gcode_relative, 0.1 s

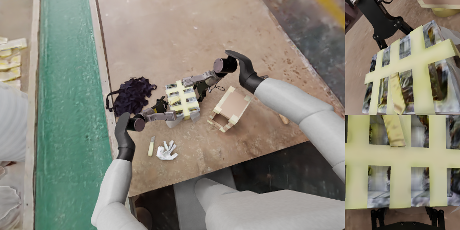R 556 -3 39, 5 38 -92, 99 7 8, 71. L 532 171 37, 54 -63 -56, -76 -8 -64, 0. Camera 186 164 778, 34 -1 -94, -17 -98 -5

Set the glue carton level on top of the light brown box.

T1 G91 G1 X0.0 Y-0.7 Z2.7 A-0.1 B0.2 C-0.1 S70.6
T2 G91 G1 X0.0 Y0.2 Z3.1 A0.1 B0.0 C0.2 S1.1
